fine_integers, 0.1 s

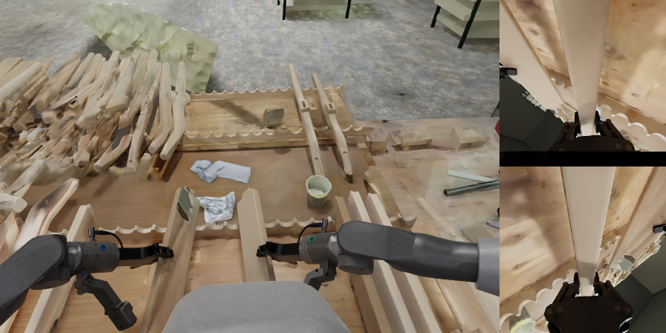R 416 -32 127, 45 57 -68, -7 79 61, 21. L 419 197 131, 47 -58 -67, 8 78 -62, 21. Camera -45 20 790, 76 -3 -65, -4 -100 0
41607,-3241,12707,1151,25196,8876,2110,41903,19693,13093,-1190,24950,-8967,2095

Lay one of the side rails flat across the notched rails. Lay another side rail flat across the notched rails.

42341,-3388,12160,2397,23986,12447,0,42100,20439,12641,-2678,23671,-12414,0
